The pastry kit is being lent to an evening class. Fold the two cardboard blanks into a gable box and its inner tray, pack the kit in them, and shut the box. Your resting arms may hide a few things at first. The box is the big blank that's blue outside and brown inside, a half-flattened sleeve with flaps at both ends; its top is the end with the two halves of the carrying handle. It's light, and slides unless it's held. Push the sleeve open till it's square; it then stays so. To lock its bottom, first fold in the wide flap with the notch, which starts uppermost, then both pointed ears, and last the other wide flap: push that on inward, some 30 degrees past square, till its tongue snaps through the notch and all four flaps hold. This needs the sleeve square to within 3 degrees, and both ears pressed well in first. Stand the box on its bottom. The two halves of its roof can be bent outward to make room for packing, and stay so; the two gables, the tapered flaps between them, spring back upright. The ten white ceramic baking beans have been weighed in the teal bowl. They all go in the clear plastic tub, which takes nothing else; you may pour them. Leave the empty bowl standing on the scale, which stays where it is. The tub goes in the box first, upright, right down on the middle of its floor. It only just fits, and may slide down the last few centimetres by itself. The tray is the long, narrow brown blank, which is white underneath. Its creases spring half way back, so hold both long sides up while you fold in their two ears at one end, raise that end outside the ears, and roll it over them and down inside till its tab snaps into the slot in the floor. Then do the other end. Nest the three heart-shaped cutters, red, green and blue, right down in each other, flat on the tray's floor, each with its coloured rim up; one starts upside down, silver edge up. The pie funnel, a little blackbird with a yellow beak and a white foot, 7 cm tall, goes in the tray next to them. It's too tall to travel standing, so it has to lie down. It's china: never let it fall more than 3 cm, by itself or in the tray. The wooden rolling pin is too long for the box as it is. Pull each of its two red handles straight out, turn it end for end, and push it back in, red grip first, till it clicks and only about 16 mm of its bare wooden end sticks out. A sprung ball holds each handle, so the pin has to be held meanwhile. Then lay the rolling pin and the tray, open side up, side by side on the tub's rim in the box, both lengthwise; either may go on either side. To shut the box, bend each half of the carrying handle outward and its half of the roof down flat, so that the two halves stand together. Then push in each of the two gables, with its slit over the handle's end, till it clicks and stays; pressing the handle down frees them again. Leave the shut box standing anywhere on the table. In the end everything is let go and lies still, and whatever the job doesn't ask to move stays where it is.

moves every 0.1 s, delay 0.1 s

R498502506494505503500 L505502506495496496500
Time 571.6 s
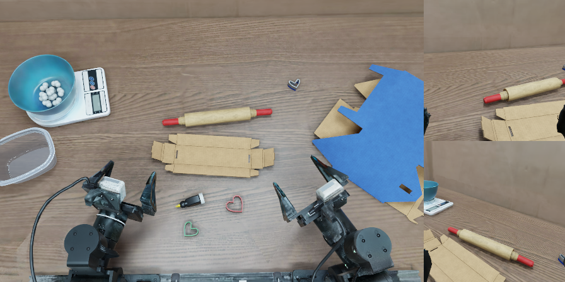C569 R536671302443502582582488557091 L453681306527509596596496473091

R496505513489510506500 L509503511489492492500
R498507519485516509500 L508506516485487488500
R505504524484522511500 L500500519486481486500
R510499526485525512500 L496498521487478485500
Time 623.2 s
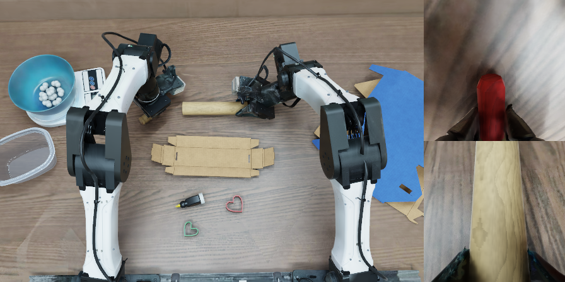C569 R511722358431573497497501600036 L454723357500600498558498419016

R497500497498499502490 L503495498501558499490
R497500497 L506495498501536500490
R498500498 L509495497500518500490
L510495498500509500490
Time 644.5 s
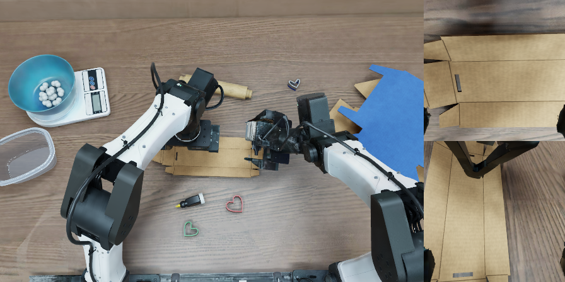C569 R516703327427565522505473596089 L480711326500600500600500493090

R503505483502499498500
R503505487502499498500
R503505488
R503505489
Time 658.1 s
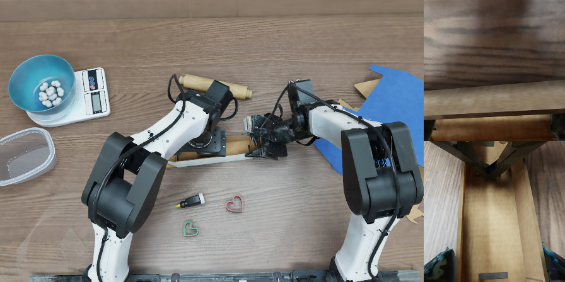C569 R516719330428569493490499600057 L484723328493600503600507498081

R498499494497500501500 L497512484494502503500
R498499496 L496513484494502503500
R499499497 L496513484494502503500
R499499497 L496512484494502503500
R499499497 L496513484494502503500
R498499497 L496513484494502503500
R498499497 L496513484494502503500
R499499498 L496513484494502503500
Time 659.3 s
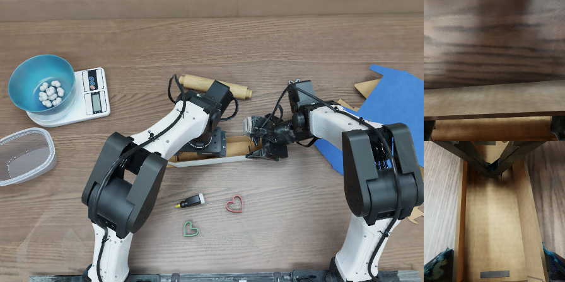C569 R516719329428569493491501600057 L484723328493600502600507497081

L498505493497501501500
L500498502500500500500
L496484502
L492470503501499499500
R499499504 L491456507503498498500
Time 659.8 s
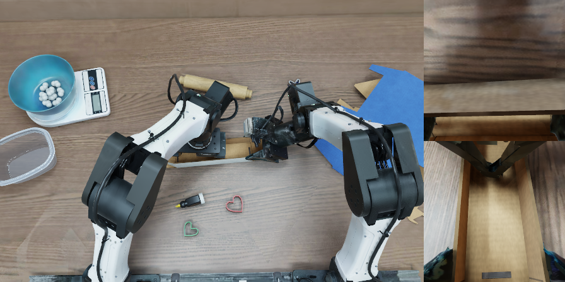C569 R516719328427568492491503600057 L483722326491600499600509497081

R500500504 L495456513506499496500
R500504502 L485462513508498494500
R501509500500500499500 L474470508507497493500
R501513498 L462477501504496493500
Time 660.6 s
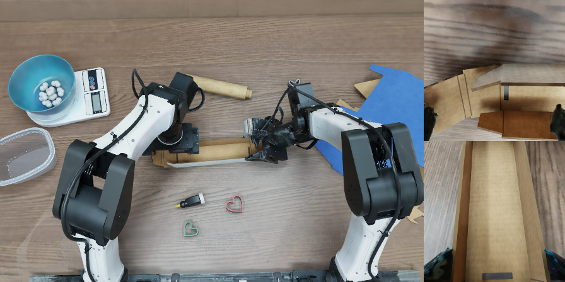C569 R516719328426567492491503600057 L467716324494600495600507505081

R501513503 L477481505505500494500
R502513503 L486482504505501495500
R502512502 L495483503505524495500
R502512502 L500484504505547495500
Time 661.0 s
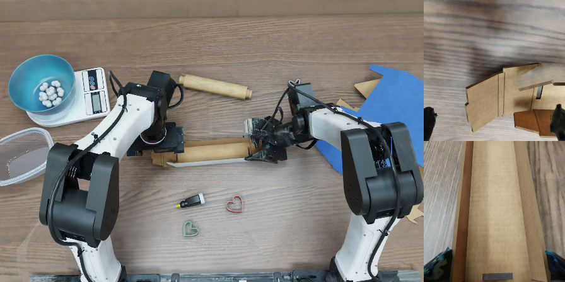C569 R516720328426567492491502600057 L459715324496600494600504505081

R502512502 L501484504505564495500
R502512502 L501483505505573495500
R502510502 L501483505505577495500
R502506502 L501483505505579495500
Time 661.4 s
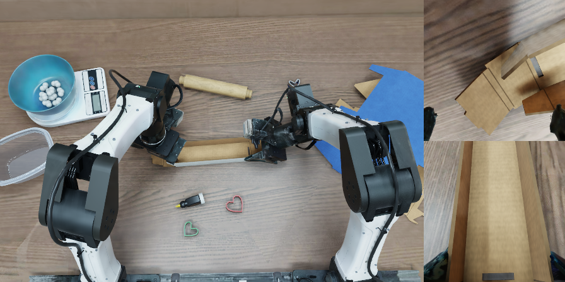C569 R516721328426567491491503600057 L459716325498600494586499449081

R502503502 L501483505505580495500
R502502502 L501483505505580495500
R501502502 L501483505505558496500
R501502502 L501483505505536496500
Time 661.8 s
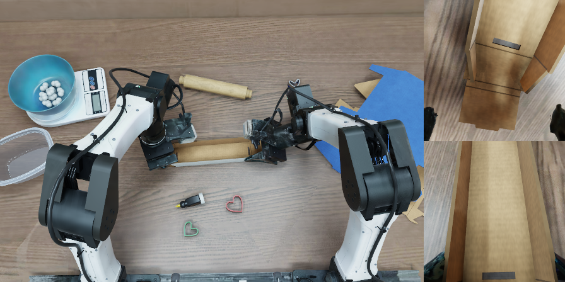C569 R516722328426567491491503600057 L461716326498600493528493404081

R496502501 L501483505506518497500
R491501499 L501483505506509497500
R488498497 L501483505506504497500
R487498494499499501500 L501483505506502497500
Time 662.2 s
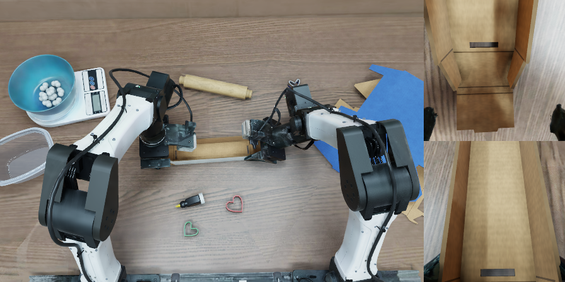C569 R515723329428569493491501600057 L461715326498600493507493401081

R490498493 L500486505505501498500
R490497494498500502500 L500492503503500498500
R489497495498500502500 L501498501
R487496495498500502500
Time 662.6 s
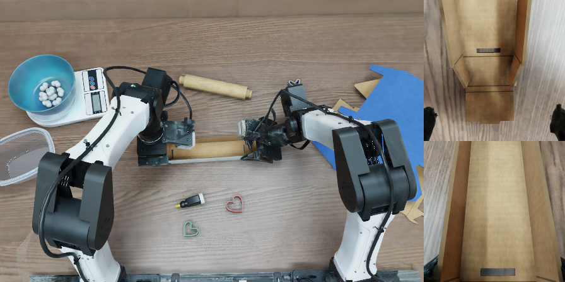C569 R513724329429570493491500600057 L461711327500600498505498400081

R489496494497500503500
R492497494497500503500
R494496495498500503500
R495496495498500503500
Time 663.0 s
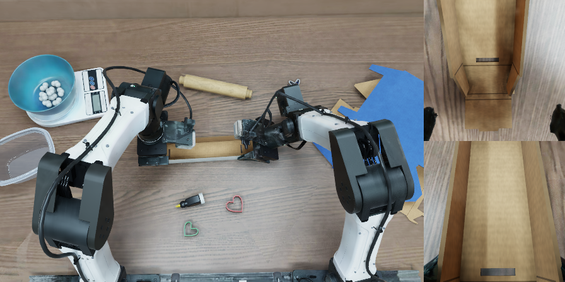C569 R511724329429570493491500600057 L461711327501600498505498400081

R495496494498500503500
R495496494498500503500
R496497493498500503500
R497497494498499502500
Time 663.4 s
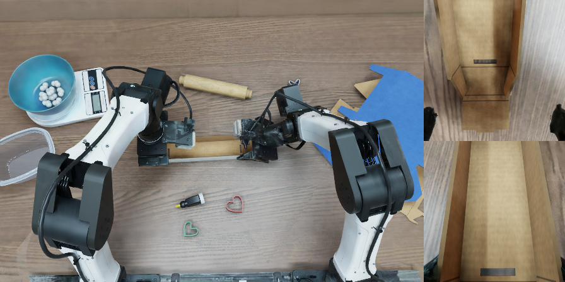C569 R511724330429570494492501600057 L461711327501600498505498400081

R497497495
R498496497
R499496498
R500496499
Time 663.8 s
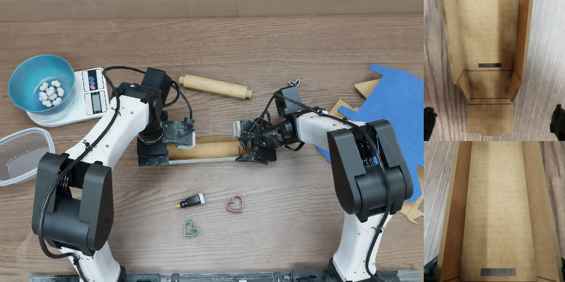C569 R510724328428569493491501600057 L461711327501600498505498400081

R500496500
R500497501
R500497502
R500497502
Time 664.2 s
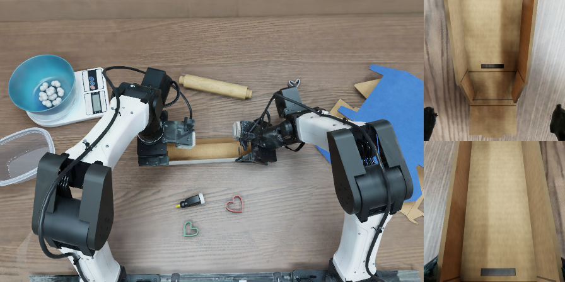C569 R510723328428569492491502600057 L461711327501600498505498400081

R500497502
R500497502
R500497502
R500497502
R500497502501500501495 L496510497498499501500
R500497502501500501495 L492517496497498501500
R500498502 L490522494496498501500
R500498502 L492518495496498501500
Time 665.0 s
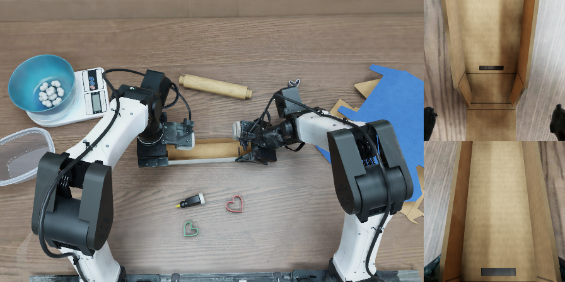C569 R510723328428569492491502600055 L460713327501600498506498400081

L495519498498500501500
R500499501501500500507 L497519501499500500500
L497518499
L497515497497500501500
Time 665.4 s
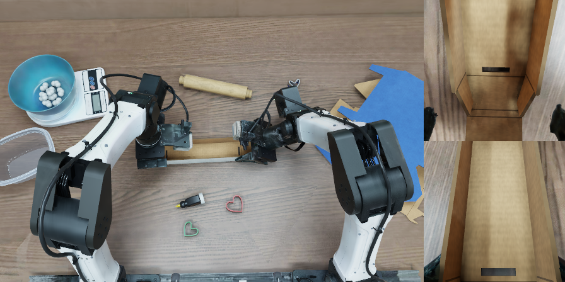C569 R510723328427568492491502600055 L459716328501600501508500400081

L498513496496501501500
L498512496496501501500
L498511496496501501500
L498511496496501501500
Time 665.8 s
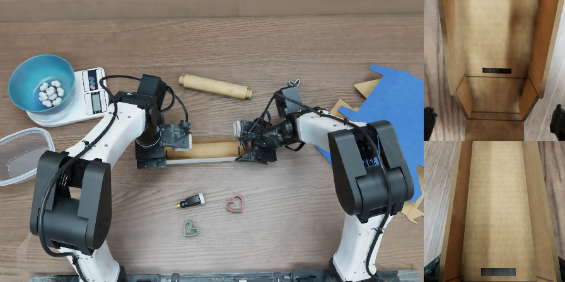C569 R510723328427568492491502600055 L459717328501600501508501400081

L499510497496501501500
L499507498498501501495
L499503499499501500495
L499500500500500500494
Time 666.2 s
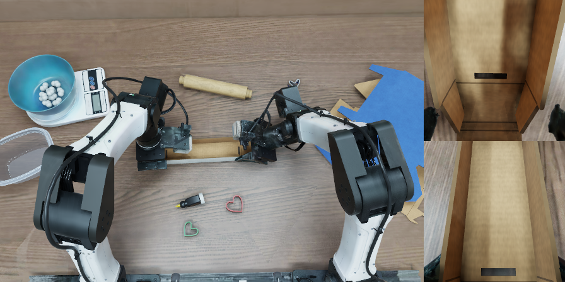C569 R510723328427568492491502600055 L459720327501600498508497400078

L500500500500500500494
L500500500500500500494
L500500500500500500494
L500500500500500500494
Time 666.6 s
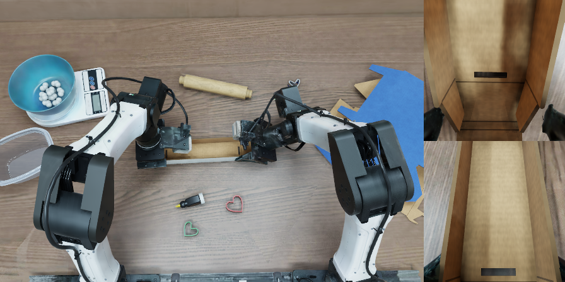C569 R510723328427568492491502600055 L458720327501600497508497400069

L500500500500500500494
L500500500500500500494
L500500500500500500494
L500500500500500500494
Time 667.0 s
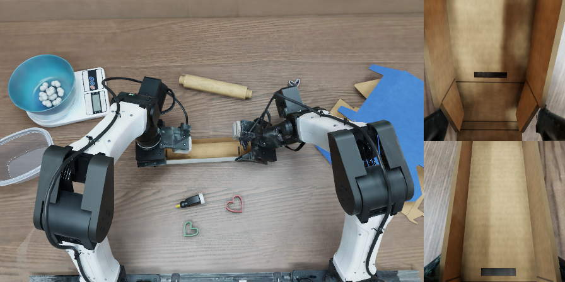C569 R510723328427568492491502600055 L458720327501600497508497400060

L500500500500500500494
L500500500500500500494
L500500500500500500494
L500500500500500500494
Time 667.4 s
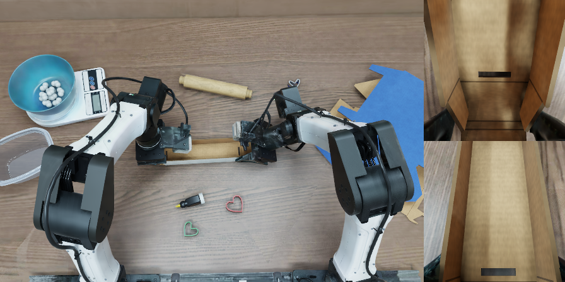C569 R510723328427568492490502600055 L458720327501600498508498400052

L500500499500500500494
L500500499500500500494
hold
hold
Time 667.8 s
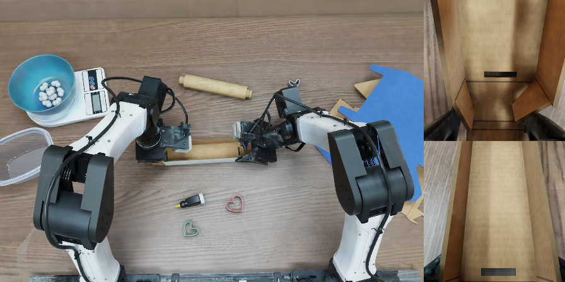C569 R510723328427568492490502599055 L458720328501600499508499400044

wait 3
L504500500
L507499501
L508499502500501500500
L509499503
L512499502500501500495
L513499501500501499495
L513500501499500499494
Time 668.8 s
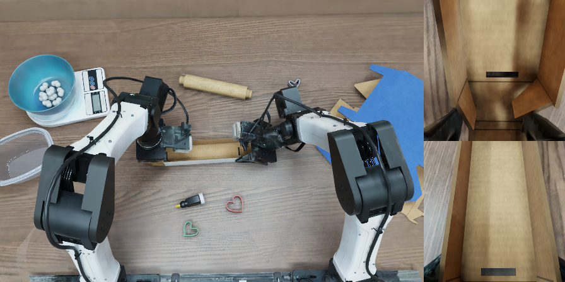C569 R510723327428569492491503600055 L459720328499600499507499400040

L509499502500498499494
R499498501 L508499503500498499494
R499498501 L507498504500499499494
R499498501 L507498505501500499494
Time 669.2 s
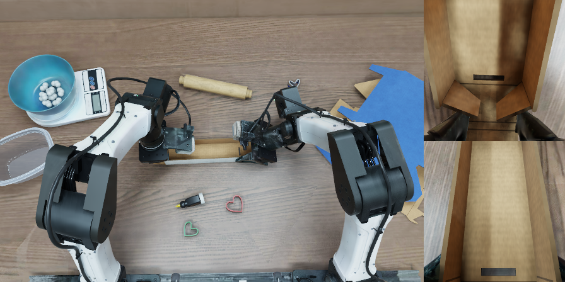C569 R510723328428569492492504600055 L460720327499600498507498400032

R499498501 L507498506501500498495
R498498500 L507497507
R498498500 L506497506
R498498500 L504497505
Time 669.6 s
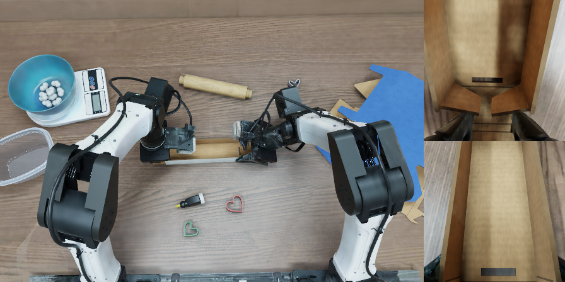C569 R510723328428569492492504600055 L461720327500600497508497400026

R499498500 L503498503
R499498500 L502499502
R498498500
R498498500
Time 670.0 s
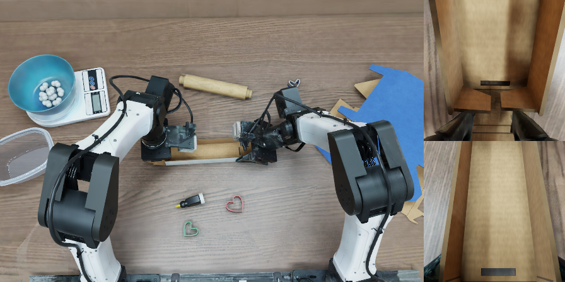C569 R510723328428569492491502600055 L462719328501600498508498400026

R499498500
hold
L496479499
R499499500 L492458499
L493462502502478500500
R501502502 L494473507506455501500
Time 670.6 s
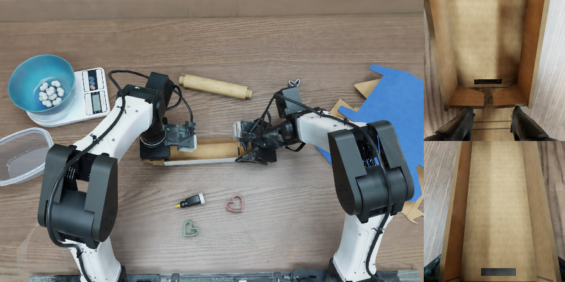C569 R510722327427567491490502599055 L462715326501600493509493401026

R502503502 L492485505505436502500
R502503502 L491490501502427503500
R503503501 L490491501502422503500
R502503501 L490491501502420503500
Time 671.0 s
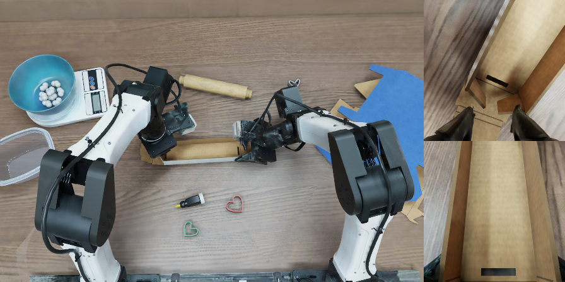C569 R509722328426567491490502599055 L462712327503600496560495420026

R502503501 L490491502502419504500
R502502500 L489491502502418504500
R501502500 L480491500501439496500
L471491498502461488500
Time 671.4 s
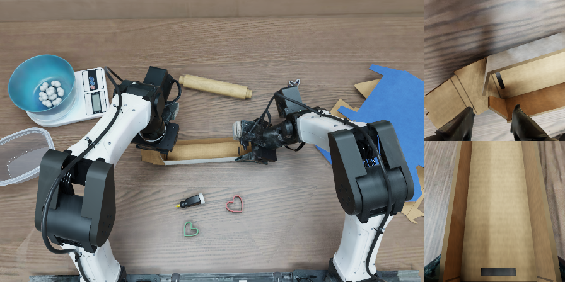C569 R510723328427568492490502600055 L461711326503600497598496483026

L466495494502479482500
L471498492502491480500
L477501492502498478495
L479501494504502477495
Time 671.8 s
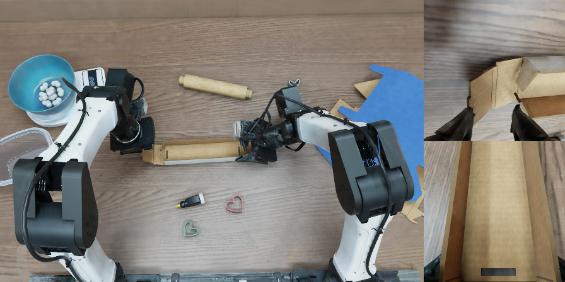C569 R510723328428569492491502600055 L452712325523597500597478512025

L479498497506503476495
L479498498507504476500
L480503493505504476500
L482506490504505476500
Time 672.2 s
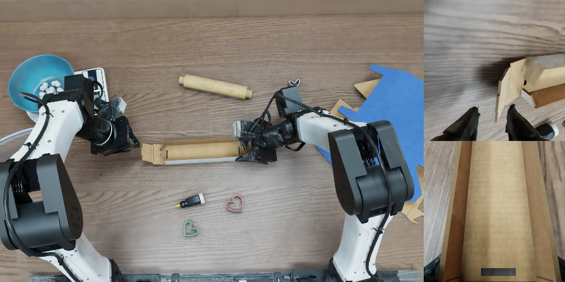C569 R510723328428569492491502600055 L445711326547588505587453513019

L489514490503505479500
L495522493505505483500
L498524498506505491500
L499525500506504497500
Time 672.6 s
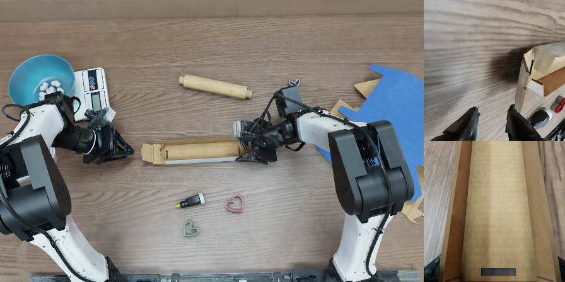C569 R510723328428569492491502600055 L442717324565575505575435511019

L498518496504502499500
L498512491
L513507489499502500500
L527506490
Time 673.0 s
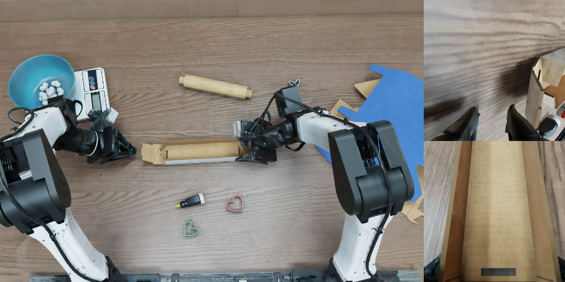C569 R510723328428569492491502600055 L443721326567573508573432506019

L534504490
L534497493
L526495497499497502505
L523495500498496502505
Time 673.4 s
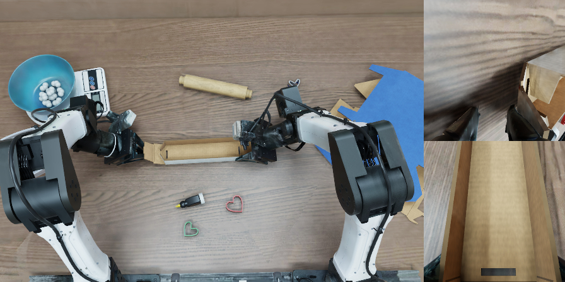C569 R510723328428569492491502600055 L454723325568573505573432503020

L513495498498496502500
L505496495498497502500
L497486497501498502500
L493476500503499502500
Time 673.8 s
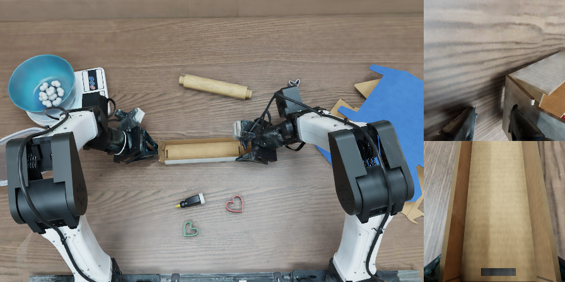C569 R510723328428569492491502600055 L459723326568573506573432507023

L495473498503500502500
L497475498503500502500
L497482499503500502500
L496487500503500502500
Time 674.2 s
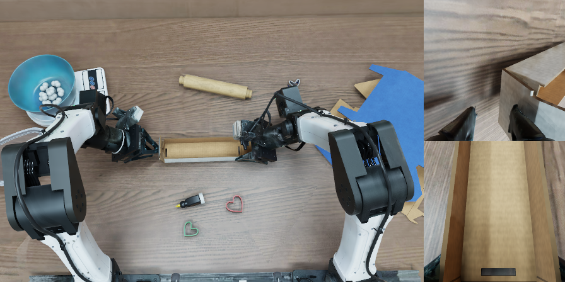C569 R510722328427568492491502600055 L459718325568573505573432508023

L499491498502500502516
L502493496502501502516
L506498496502501501510
L509503495501501501500
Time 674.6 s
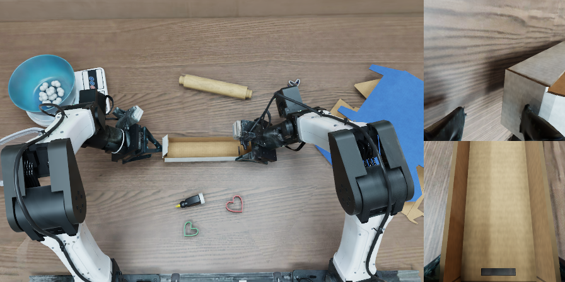C569 R510723328427568492491502600055 L459717325568574504573432508039

L508503497502500501500
R498499498 L508502499502499501500
R497498497 L506500497
R496498497 L506498495
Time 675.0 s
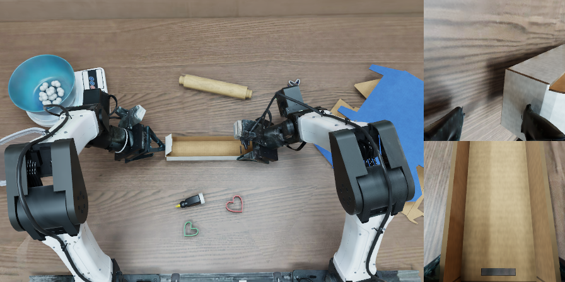C569 R511723329429570493492502600055 L460719327566574507574433507041

R496498497 L509497494501501500495
R496498497 L512496494501502501495
R496498497 L514495494
R496498497 L515494493
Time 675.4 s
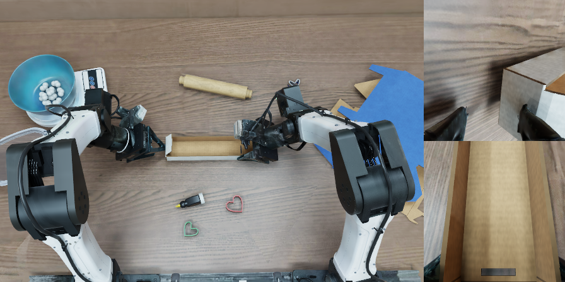C569 R511723329429570494493502600055 L460720327565576507575435508036

R496498497 L517494494501502500495
R496498497 L519494495501501500495
R496497497 L518494495501502498495
R495497496 L517493494501502497500
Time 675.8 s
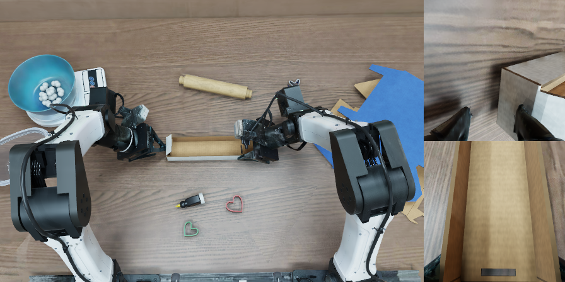C569 R512723329429570494493502600055 L461720327561579507579439509030

R495497496 L517491494501502495500
R495497496 L516491493501502495500
R495497496499498502500 L516491493501503495500
R495497496499498502500 L516491493502503495500
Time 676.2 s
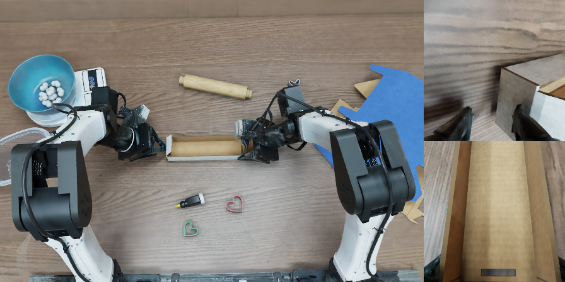C569 R512723329429570494493502600055 L461721327560580507579440510028

R495497496500498502500 L516491494502503495500
R495497497500498502500 L516491493502503494500
R495497496 L516490493502503494500
R495497496 L516490493502503494500
R495497496 L516490493502503494500
R495497496 L516490493502503494500
R495497496 L516490493502503494500
R495497496 L504497493502502493500
R495497496 L494503492501502491500
R495497496 L494503492501502491500
R496498497 L487503494502502494500
L484499496503502496500
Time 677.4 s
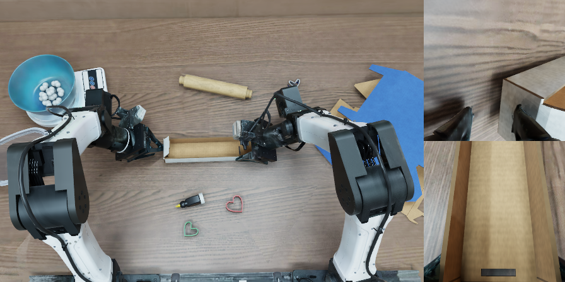C569 R510723328428569492491502600055 L459721327564576508576435510028

R503500501 L485499497503502498500
R505502503 L484494499504502500500
R507503504500502497500 L483488499504503501500
R507504504500503497500 L486485497503502501500
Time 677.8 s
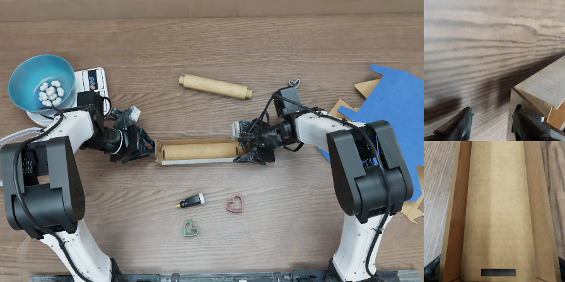C569 R508722327426566490489502599055 L457720326567574507573433509028

R507504505501503497500 L490484495502502501500
R506504504501502497500 L493488495502502502500
R505504504501502497500 L494490499504502502500
R504503504501502497500 L493491501505501503500
